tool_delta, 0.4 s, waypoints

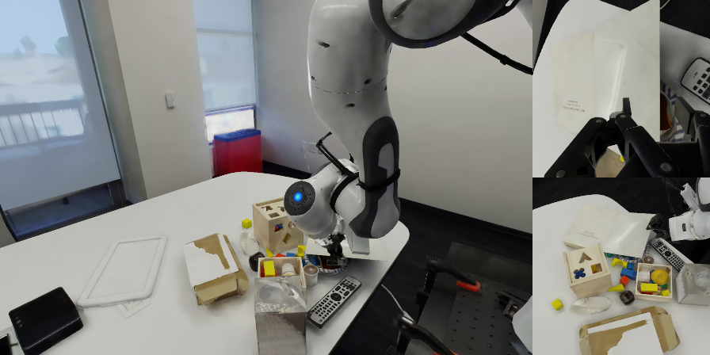R 197 486 676, 42 73 54, -16 65 -75, 50. Camera 612, -1 37 93, 100 4 0

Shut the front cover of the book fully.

R503501557500500500501
